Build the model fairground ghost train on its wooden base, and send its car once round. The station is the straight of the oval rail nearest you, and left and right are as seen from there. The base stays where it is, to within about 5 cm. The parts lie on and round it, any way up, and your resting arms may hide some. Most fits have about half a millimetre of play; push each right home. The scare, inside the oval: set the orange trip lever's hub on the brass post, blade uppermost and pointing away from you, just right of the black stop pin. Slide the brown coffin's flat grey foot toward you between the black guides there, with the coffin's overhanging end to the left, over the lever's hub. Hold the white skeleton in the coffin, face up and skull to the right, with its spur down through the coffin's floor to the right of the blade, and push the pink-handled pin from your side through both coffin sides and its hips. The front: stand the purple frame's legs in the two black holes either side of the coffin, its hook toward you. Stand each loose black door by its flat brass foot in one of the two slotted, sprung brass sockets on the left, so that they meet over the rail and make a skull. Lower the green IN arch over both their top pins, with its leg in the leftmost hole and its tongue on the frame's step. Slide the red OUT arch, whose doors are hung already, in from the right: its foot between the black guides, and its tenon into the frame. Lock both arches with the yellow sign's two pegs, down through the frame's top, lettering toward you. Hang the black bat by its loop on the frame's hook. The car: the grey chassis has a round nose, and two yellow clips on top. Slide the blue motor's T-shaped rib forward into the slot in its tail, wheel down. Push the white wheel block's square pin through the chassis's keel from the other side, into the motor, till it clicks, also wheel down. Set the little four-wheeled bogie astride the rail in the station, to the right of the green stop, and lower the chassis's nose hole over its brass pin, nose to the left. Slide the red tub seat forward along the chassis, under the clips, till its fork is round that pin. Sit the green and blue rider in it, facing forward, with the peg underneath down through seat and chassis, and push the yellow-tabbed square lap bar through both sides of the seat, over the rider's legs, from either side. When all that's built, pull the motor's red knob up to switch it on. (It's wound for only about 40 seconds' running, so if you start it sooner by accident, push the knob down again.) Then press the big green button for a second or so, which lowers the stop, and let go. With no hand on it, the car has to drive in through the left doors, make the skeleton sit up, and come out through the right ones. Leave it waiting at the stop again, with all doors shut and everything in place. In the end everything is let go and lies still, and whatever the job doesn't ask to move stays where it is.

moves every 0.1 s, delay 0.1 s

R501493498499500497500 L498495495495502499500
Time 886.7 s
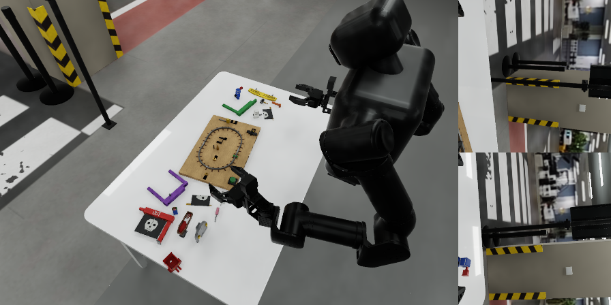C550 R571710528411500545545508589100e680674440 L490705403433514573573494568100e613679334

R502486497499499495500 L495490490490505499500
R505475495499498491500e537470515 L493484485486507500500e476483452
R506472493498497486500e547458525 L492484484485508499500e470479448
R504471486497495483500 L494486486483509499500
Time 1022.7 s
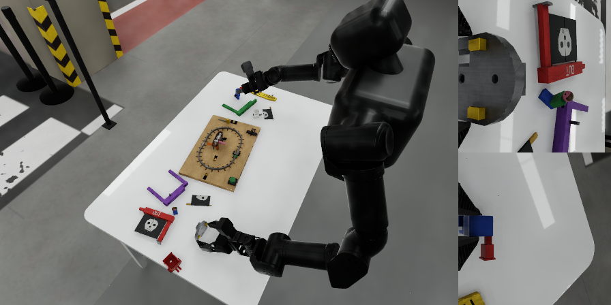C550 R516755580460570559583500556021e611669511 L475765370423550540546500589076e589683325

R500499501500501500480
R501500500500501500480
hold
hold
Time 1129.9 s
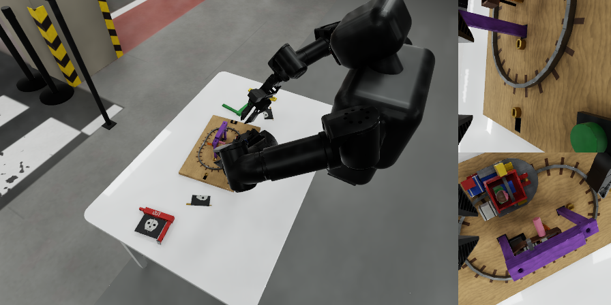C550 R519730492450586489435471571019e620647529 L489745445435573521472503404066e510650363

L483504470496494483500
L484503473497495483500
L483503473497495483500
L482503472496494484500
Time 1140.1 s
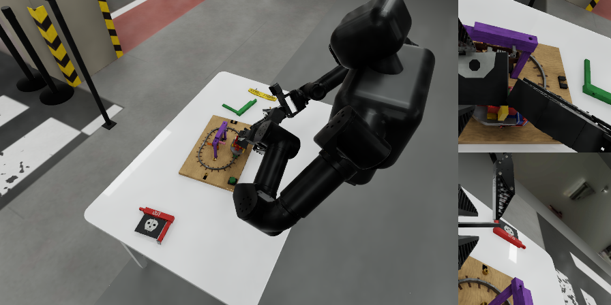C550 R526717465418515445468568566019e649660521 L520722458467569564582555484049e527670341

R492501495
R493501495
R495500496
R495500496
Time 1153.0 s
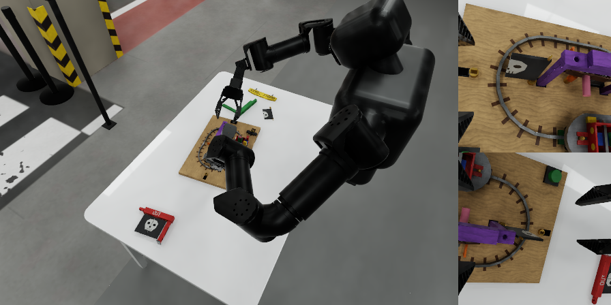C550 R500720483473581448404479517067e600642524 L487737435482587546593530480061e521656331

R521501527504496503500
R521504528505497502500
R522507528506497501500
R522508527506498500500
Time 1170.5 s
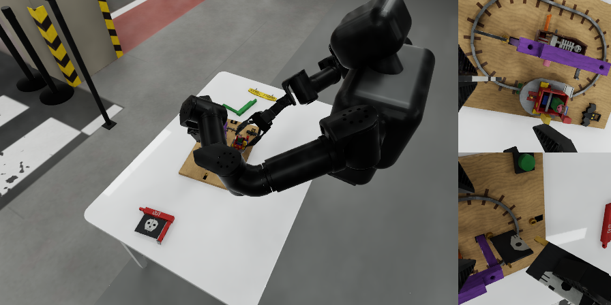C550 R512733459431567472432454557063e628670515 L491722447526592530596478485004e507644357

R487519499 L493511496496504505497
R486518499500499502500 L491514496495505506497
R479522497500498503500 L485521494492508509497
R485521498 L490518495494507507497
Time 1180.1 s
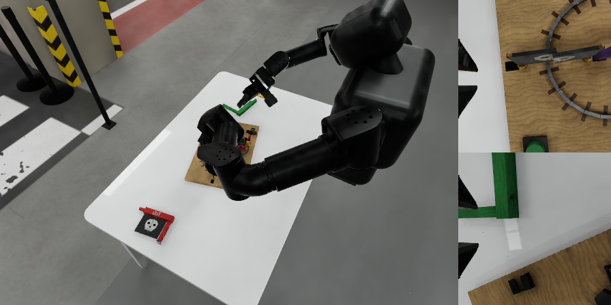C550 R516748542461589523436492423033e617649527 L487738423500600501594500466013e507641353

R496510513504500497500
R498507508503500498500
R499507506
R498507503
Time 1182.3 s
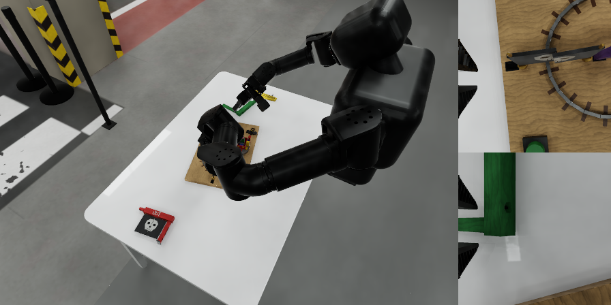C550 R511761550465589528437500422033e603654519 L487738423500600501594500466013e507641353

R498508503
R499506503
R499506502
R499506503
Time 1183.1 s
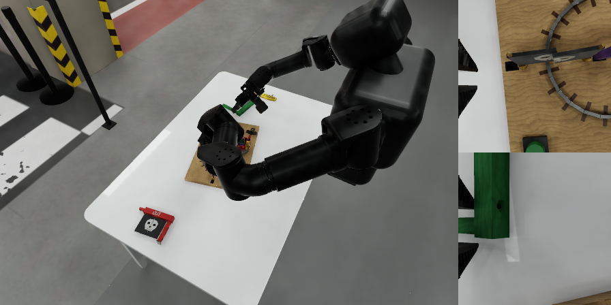C550 R509765551465589528437500422033e598656515 L487738423500600501594500466013e507641353

R500501500500501500468
R500501500500500501477
R500500500500500501485
R501500499500500500485
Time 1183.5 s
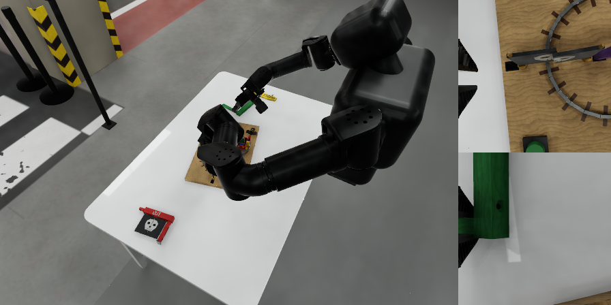C550 R509766551464589529437499423016e598656515 L487738423500600501594500466013e507641353

R501501500500500500485
R500500500
hold
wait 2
R500494500 L505496504502502501523
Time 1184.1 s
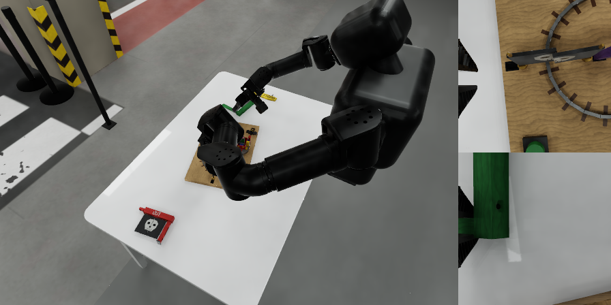C550 R509766551464589529437499423016e599656516 L487738423500600501594500466013e507641353

R500488500 L510491509503505501523
R499478494499501499490 L516485515505508503518
R498470488498502499490 L519481518507511504507
R497471477495505498490 L520482517508512503500
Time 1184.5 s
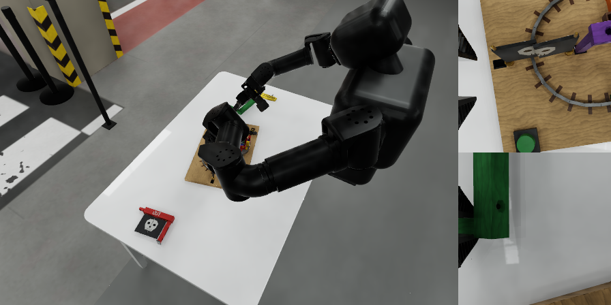C550 R511759549467590528435500424016e602654519 L493733428497600508590506456035e507640351

R499477470493507496490 L516484515507511504500
R498480466492507495490 L515486512506510503500
R498480468492508494490 L516486513507510503500
R497479467491509494490 L515486513507511504500
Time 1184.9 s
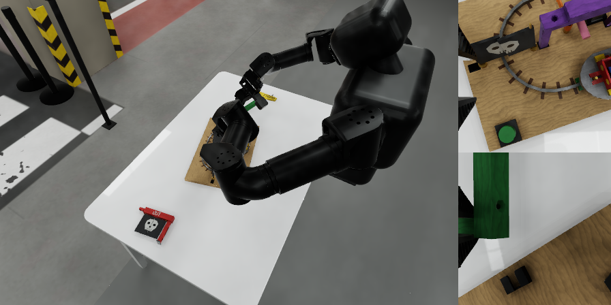C550 R513752537478595521426498433016e602652521 L499727435494598519582515444035e507637347

R497481471492507496490 L515488511506510503500
R498482473492507495490 L515487512506510503500
R500482470491509494490 L515486513507511504500
R497484475493508496490 L513488511506510503500
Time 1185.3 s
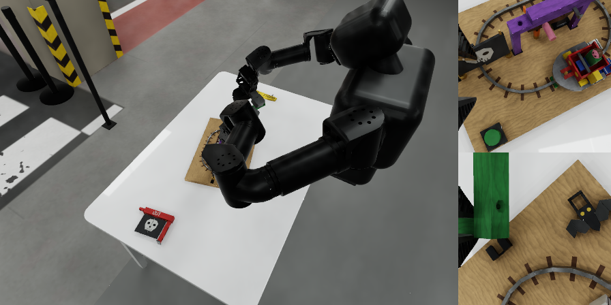C550 R513745524489599511418497443016e600652519 L506722441493595529571525434035e507636344

R498484476493508495490 L513489510506510503500
R501484470491510493490 L515486513507511504500
R498486475493508495490 L514489510506509503500
R499486476493507495490 L513489510506509503500e503502492
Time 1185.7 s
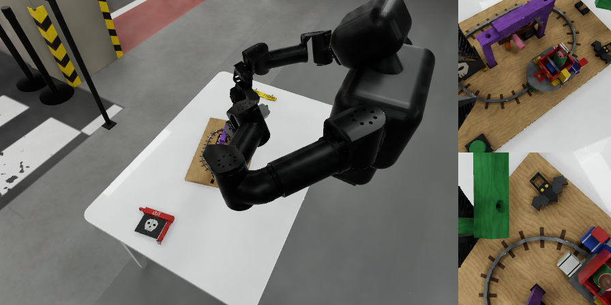C550 R514739514498600501412498453016e597652517 L511717445493592538559534427035e508634342

R502484471491509494490 L515487512507511503500e503502492
R499486475493508496490e496507493 L515489510506509502500
R499486475493507495490e495506493 L513488511506509503500
R501484469491509494490 L516486513507511504500
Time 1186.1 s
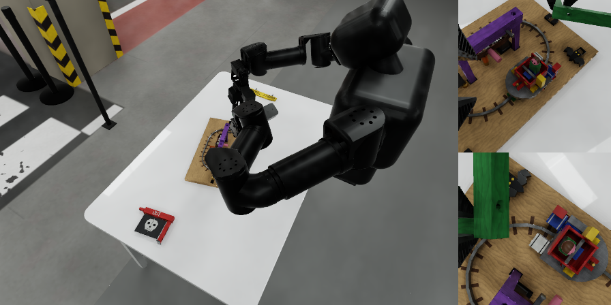C550 R515735505505600492407502463016e596654515 L516713450495589546548542424035e508634340

R499485474492508495490 L513488511506509503500
R500485474492507495490 L513488511505508502500
R501483470492509494490 L515486514506510503500
R500484470493508495490 L516486514507510503500
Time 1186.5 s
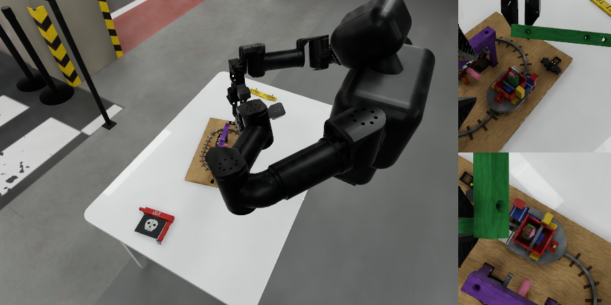C550 R516729494512597479403506475016e594655513 L521707455498584554535551422035e508633340

R500486473494506496490e496493502 L515488512506508503500
R501488478494505496490e496490504 L514489511505507503500
R501488485497504497490 L513490511504507502500
R501491488498503498490 L510492509503505501500
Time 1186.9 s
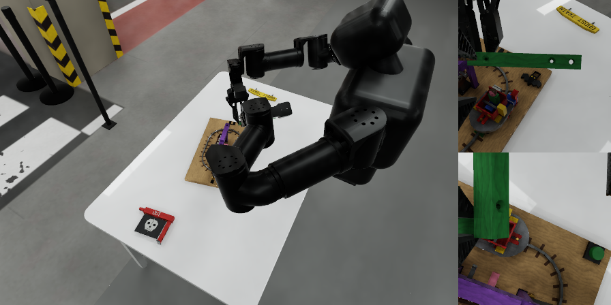C550 R517723483516594469402511484016e592654513 L528702461502579561523559422035e508633341

R500493489498502499490 L506494506502503501500
R500494491498502499490e497491504 L503498506
R500495491498501499490e496488505 L502501506e500507504
R500495496500501499490 L501503506e501508504
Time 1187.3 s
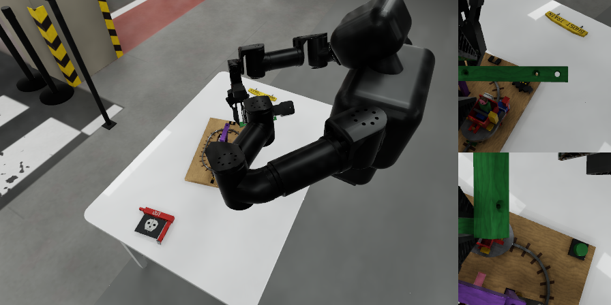C550 R517721478516592465402512486016e592652514 L530701463503578562519560423035e507633343

R500495495499501499490 L501504505
R500495494499501499490 L501504506
R500495494499501499490 L500503506501500500500
R499495495e496489504 L500502503
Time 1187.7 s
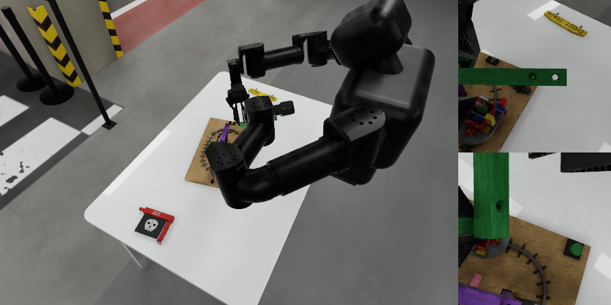C550 R518720477517592464402513488016e591651514 L530703465503578562520561423035e507635344

R499497497e497489504
R499498503
hold
hold
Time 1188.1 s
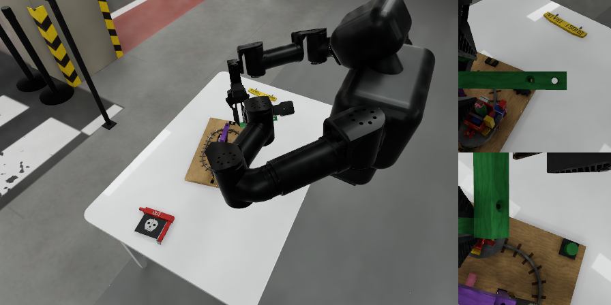C550 R517720476517591463402514488016e591649515 L530703465503578563520561423035e507635345

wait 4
L500504503
L500507506
L501510507
L501510507501501500500
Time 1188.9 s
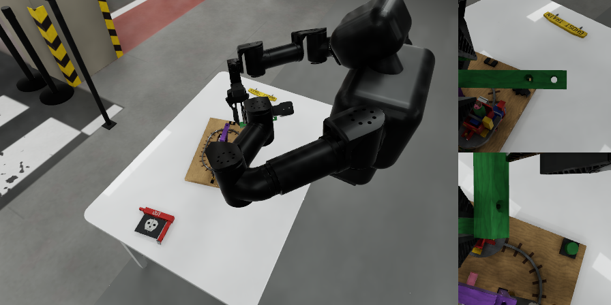C550 R517719476517591463402513488016e591648515 L530705467503578563520561423035e507636346

L501509506
L501508505
L501507505
L501507505
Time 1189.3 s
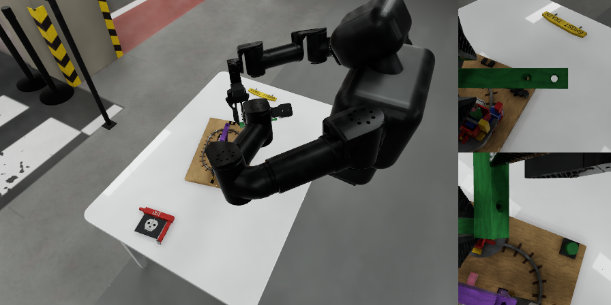C550 R517719476517591463402514488016e591648515 L530708469504577564519562424035e507638349

L501505504
L501504504
L501505505
L501505504
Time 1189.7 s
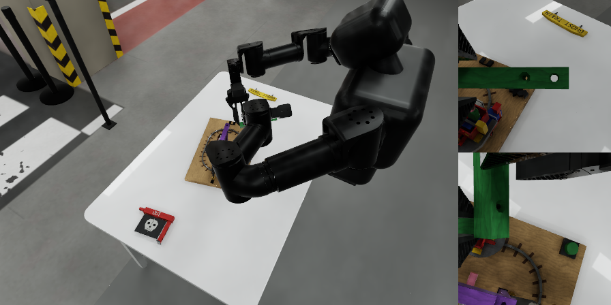C550 R517719476517591463402514488016e591648515 L530710471504577564519562424035e507639350

L501503502
hold
L501500501500500500465
L500500500500500500465
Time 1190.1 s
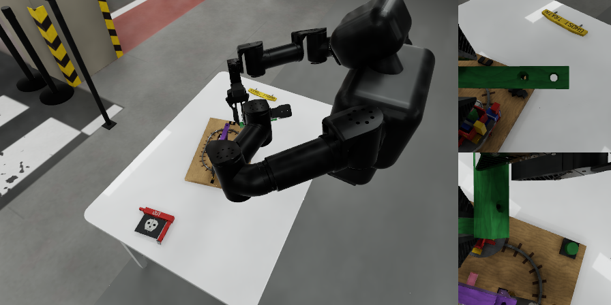C550 R517719476517591463402514488016e591648515 L531711471504577563519562424027e507640351

L500500500500500500474
L500500500500500500481
L500500500500500500481
L500500500500500500481
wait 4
R500500500500500500514
R500500500500500500512
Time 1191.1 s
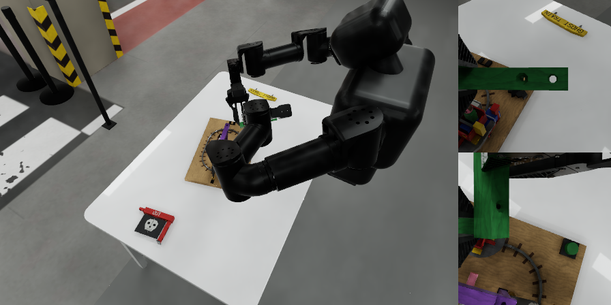C550 R517719476517591463402514488016e591648515 L531711472504577564519562424020e507640351

R500500500500500500510
hold
hold
hold
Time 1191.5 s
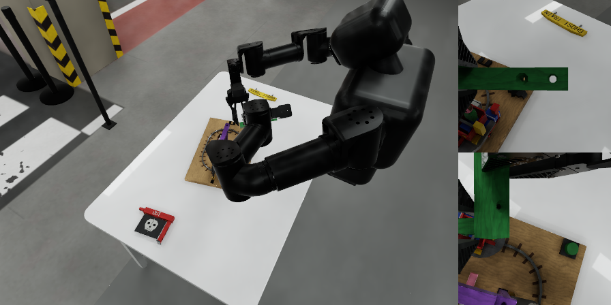C550 R517719476517591463402514488027e591648515 L531711472504577564519562424020e507640351

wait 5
L501498492498496499490
L502496484496493498490
L501495477494490496490
L497496473492486495490
R499495502e498489504 L494497475492484495490
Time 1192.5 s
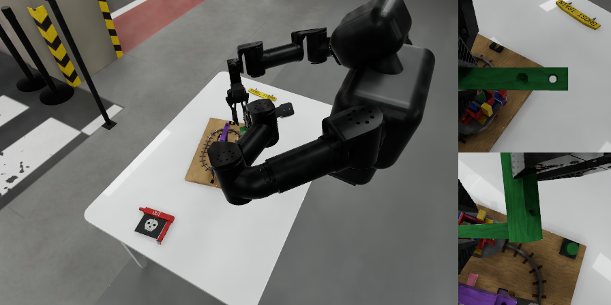C550 R517719476517591463402514488027e590648515 L530711464499582557531555422020e507639349

R498490504e497485506 L493498479492485494490
R497487509 L490500482491485494490
R498487507 L488501484491484495490
R501480513 L488501487492484495490
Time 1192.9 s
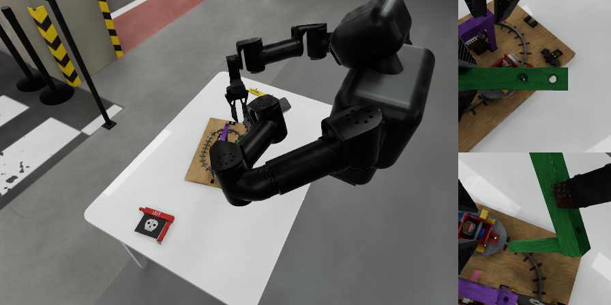C550 R517715478517591463402514487027e590643517 L526711453493590543556539427020e507641350

R504473520 L486503487492484495490
R511477526e514480517 L483504489492485495490
R518484527e520482519 L483505491493487495490
R518491524 L485503494495490497490
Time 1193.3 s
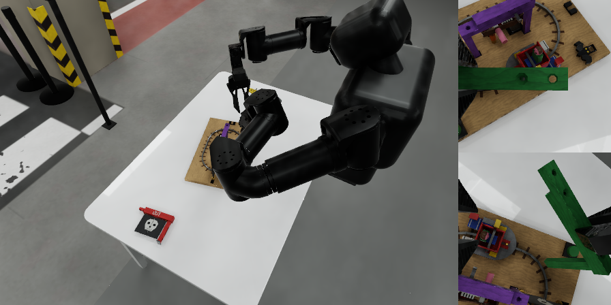C550 R520706487517591463402513488027e594638522 L520713448493595531573526436020e507643354

R517493519 L482506493494488496490
R517492518 L477509492492485495490
R515492519 L469512493491484495490
R512493515e512487509 L467513494491484495490
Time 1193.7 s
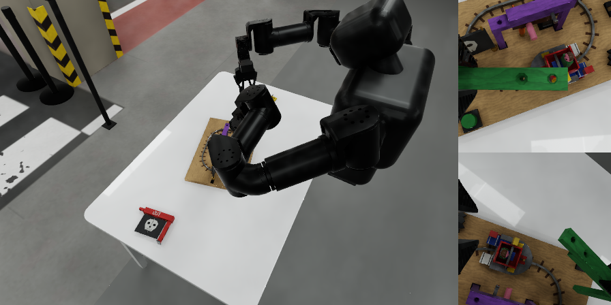C550 R526704494517591463402514488027e600635526 L512717445494598521583516447020e507644357

R507496507e506487506 L477508496495489497490
R503499504 L478508498496491497490
L473512497494490496490
L470512498494489497490
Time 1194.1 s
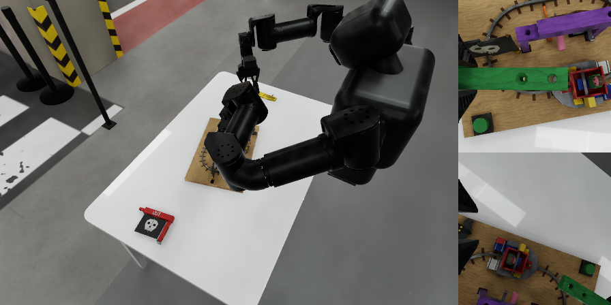C550 R528702497517591463402514488027e603632528 L502721443497599511592507461020e507644362

L475511499495492498490
Re499491501 L480510499496494498490
Re499489502 L483509499497495499490
R501500503 L486507500498496499490
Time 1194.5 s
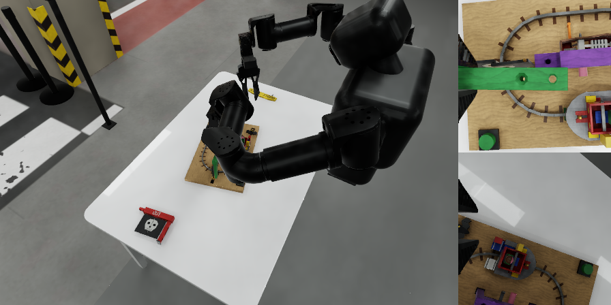C550 R529702496517591463402513488027e603631529 L492726442500600504596502471020e507643367

L490505500
L493505500
L496506501499499499490
L498507501
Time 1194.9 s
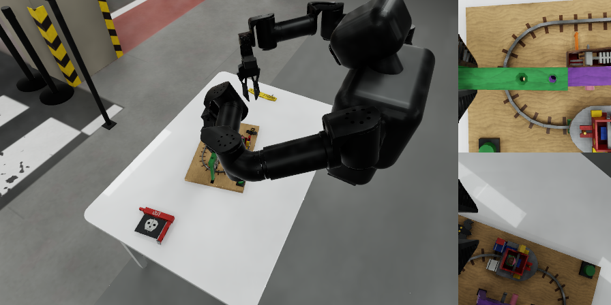C550 R529703497517591463402514487027e603630529 L489728442501600503596500474020e507644369

Re498491501 L498508500
Re498490501 L498508500
L498507501e499497503
L499504501e499496503
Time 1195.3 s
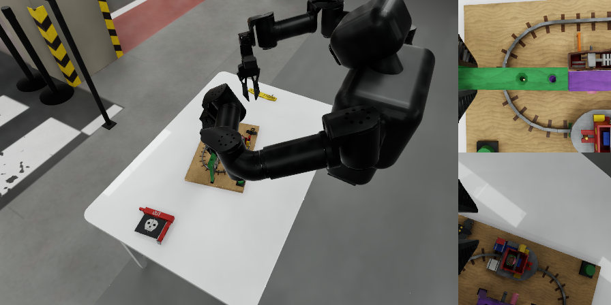C550 R529702497517591463402514488027e602627529 L488731442502600502597499474020e508644370

hold
hold
hold
hold
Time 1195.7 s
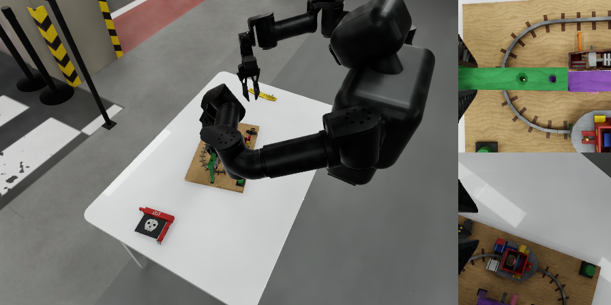C550 R529703497517591463402514488027e602627529 L488731442502600502597499474020e507644370

hold
hold
hold
R499504492500503502500
R497508485499506505500
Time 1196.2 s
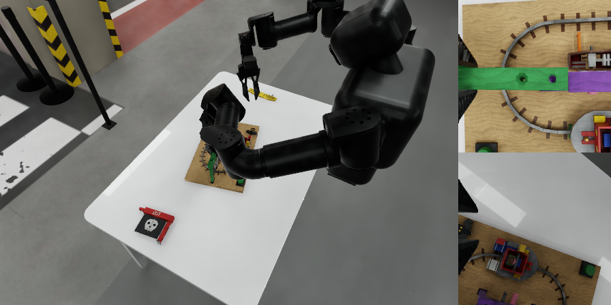C550 R528703496515592463401512490027e604627530 L488731442501600502597499474020e507644370

R499512477499510508500
R499514474499513510500
R500514471499513510500
R500514472499512510500
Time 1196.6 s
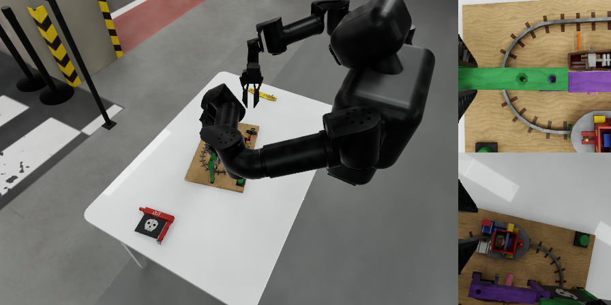C550 R526708487495592461400498508027e611629532 L488731442501600502597499474020e507644370

R500513474499513511500
R501513475498513511500
R501512474498513510500
R501512475499513510500
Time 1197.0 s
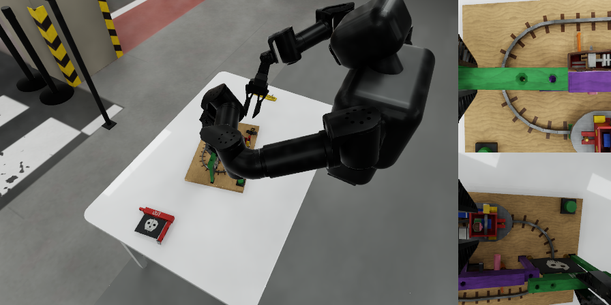C550 R524713479475589462405483525027e617633533 L488731442501600502597499474020e507644370

R501512475499513511500
R502513475498514511500
R501513475498514510500
R501513474498513510500
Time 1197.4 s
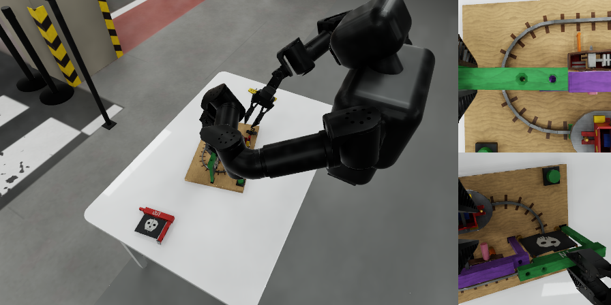C550 R523717471452582469416468545027e621642531 L488731442501600502597499474020e507644370

R500513472498513510500e506541483
R502515472498513510500e506546478
R502509480498507506500
R503509483498506503500
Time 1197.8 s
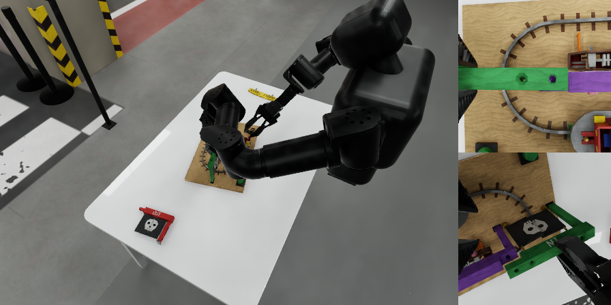C550 R522722462436573478431458559027e623656525 L488731442501600502597499474020e507644370

R497506487500508506500
R502510481499506505500
R502508486499505504500
R501506490499504503500
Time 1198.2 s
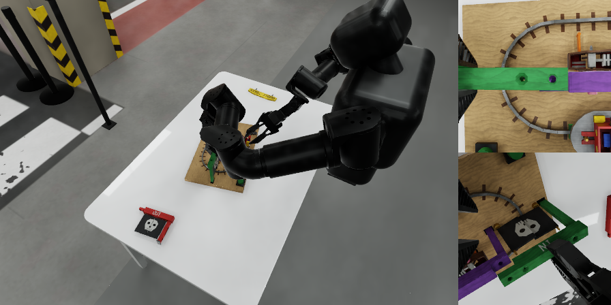C550 R522725456428567484442453566027e624665519 L488731442501600502597499474020e507644370

R500506493499504502500
R500505493500503501500
R500505493500503501500
R500504493500503502500
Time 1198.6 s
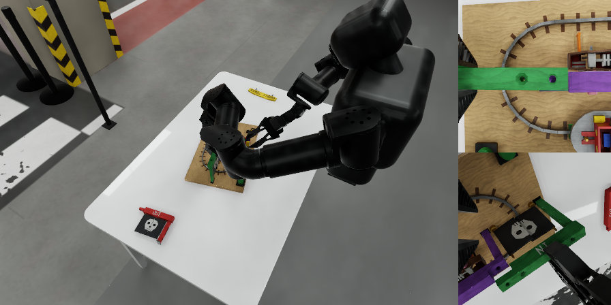C550 R521726453425565487446451569027e625669515 L488731442501600502597499474020e507644370

R500505494500503502500
R501503496
R501502498
hold
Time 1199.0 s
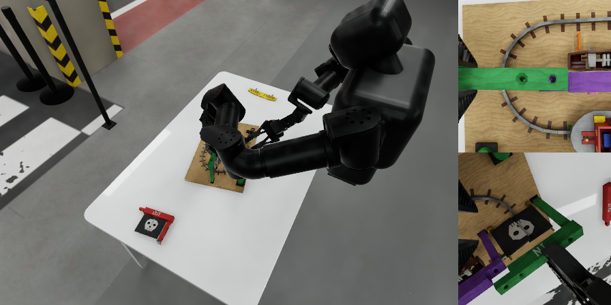C550 R521727451424564489449451570027e625672513 L488731442501600502597499474020e507644371

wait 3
L500501501499499501490
L499503502
L500505502
L500506500499499500490
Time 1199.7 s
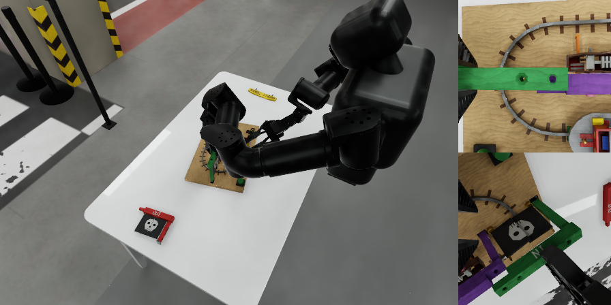C550 R521728451424564489449451570027e625672512 L487732443500600502597500475020e508644372

L501506500
L500506499
L500504499
L501502499
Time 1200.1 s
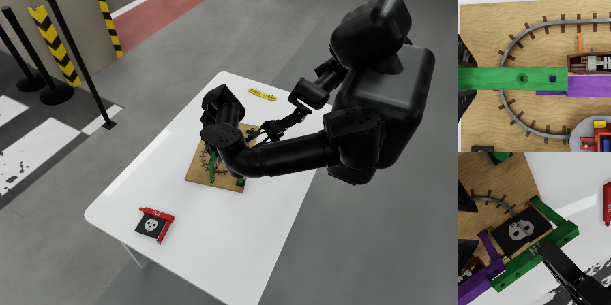C550 R521728451424564489449451570027e625672512 L487734443500600501597500475020e508645372

L501502499
L500502499
L500502499
L500502499
L500502499
L501502499
L501502499
L500502499
L500502499
L501502499
L500502499
L501504499
L501506499
L501508498
L501509498
L502509498
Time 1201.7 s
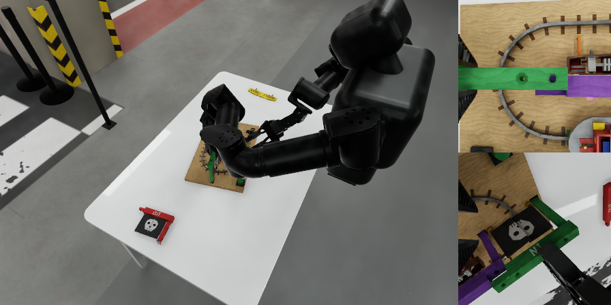C550 R521728451424564489449451570027e625672512 L487734443500600502597500476020e508645372

L503509498
L504509497
L504508497
L505508497
L505508497
L505508497
L505508497
L505508497
L505508497
L505508497
L505508497
L505508497
L505506497500501500490
L506503497
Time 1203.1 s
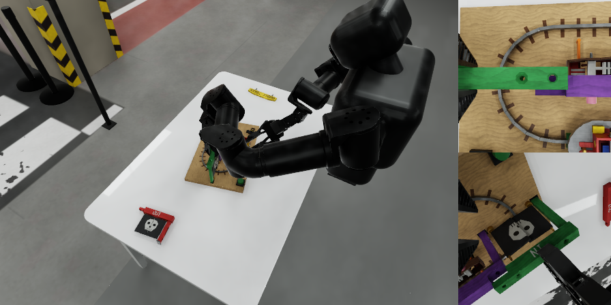C550 R521728451424564489449451570027e625672512 L486734444499600502597501476021e508645372

L506501497500501501490
L505498498
L504499498
L502500499500500500490
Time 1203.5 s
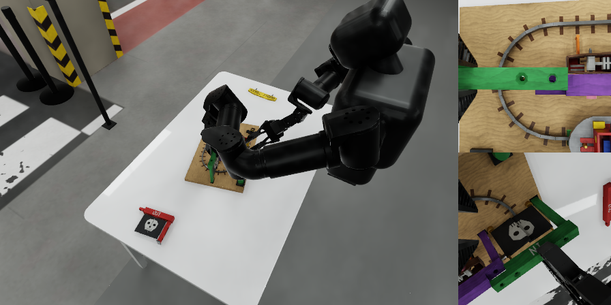C550 R521728451424564489449451570027e625672512 L488734443498600502597502475020e508646371

hold
hold
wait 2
L500501499500499500490
L500503499
